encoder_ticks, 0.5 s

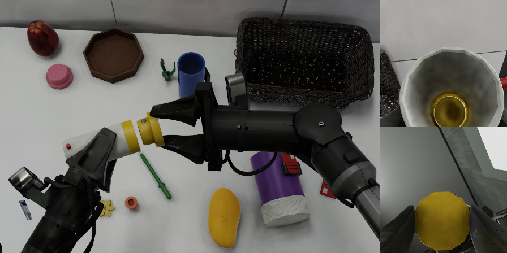R joints 30 93 -72 83 54 17, 288 44 341, 8 97 -24, -45 -18 -88, 51. L joints -65 58 -24 -58 -53 -32, 256 120 341, 93 -36 7, -10 -5 99, 48. Camera 16 -16 951, 41 3 -91, 7 -100 0
2388,3106,1228,2990,2666,2246,51,1307,2706,1771,1386,1444,1684,48

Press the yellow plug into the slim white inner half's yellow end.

2419,3070,1251,2960,2579,2282,40,1307,2706,1771,1386,1444,1684,37
